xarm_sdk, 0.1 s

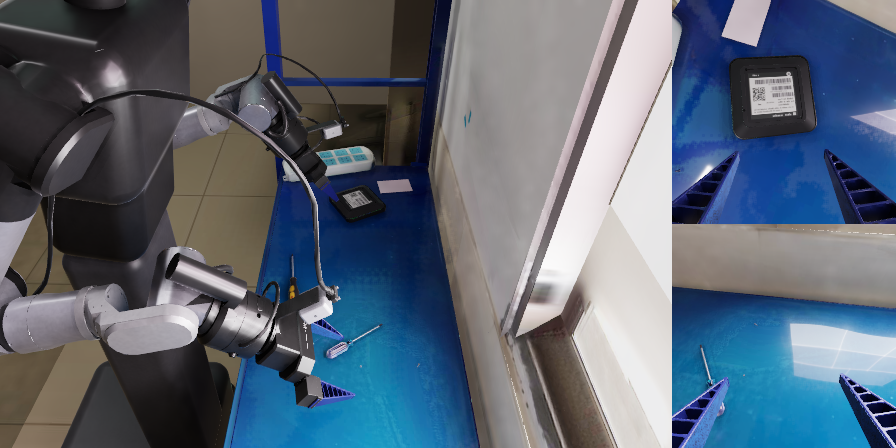R 339 -218 113, 80 13 -58, 16 -99 1, 103. L 300 285 74, 55 12 -82, 40 -91 13, 81. Camera 337 -682 786, -2 76 -65, 100 2 0
right.set_servo_cartesian([339.3, -218.5, 112.6, 179.4, -54.4, 9.9])
right.set_gripper_position(850)
left.set_servo_cartesian([300.4, 285.2, 73.8, 171.1, -33.4, 28.5])
left.set_gripper_position(666)

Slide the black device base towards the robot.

left.set_servo_cartesian([333.1, 312.7, 66.8, 171.7, -25.2, 40.9])
left.set_gripper_position(659)
